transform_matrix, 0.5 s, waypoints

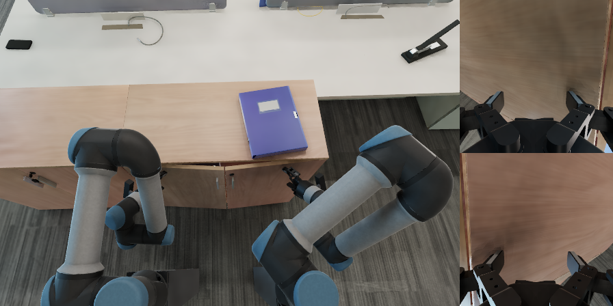R 438 -294 322, 67 42 -61, -52 -32 -79, 85. L 439 258 320, 68 -43 -59, 50 -31 81, 85. Camera 76 -34 1442, 40 -1 -92, -3 -100 -1
right matrix: 0.526 -0.521 0.672 0.438 -0.851 -0.317 0.419 -0.294 -0.005 -0.792 -0.610 0.322; gripper: 0.085
left matrix: 0.531 0.504 0.681 0.439 0.847 -0.310 -0.432 0.258 -0.006 0.806 -0.591 0.320; gripper: 0.085

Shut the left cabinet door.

right matrix: 0.507 -0.516 0.690 0.447 -0.862 -0.298 0.410 -0.291 -0.006 -0.803 -0.596 0.321
left matrix: 0.511 0.506 0.695 0.448 0.859 -0.299 -0.415 0.256 -0.003 0.809 -0.587 0.319
